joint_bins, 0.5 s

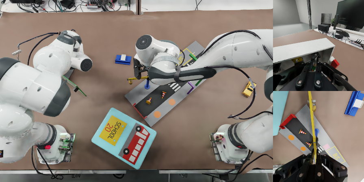R joints 30 17 28 -114 -19 117 -26, 328 -92 172, 2 -26 -97, 100 8 0, 9. L joints -88 34 68 -141 78 156 -150, 535 494 127, 59 62 -51, 73 -69 1, 11. Camera -80 21 1045, 34 1 -94, 0 -100 -1

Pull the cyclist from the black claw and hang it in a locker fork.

128 128 128 128 128 128 128 1 126 131 130 127 126 131 128 0
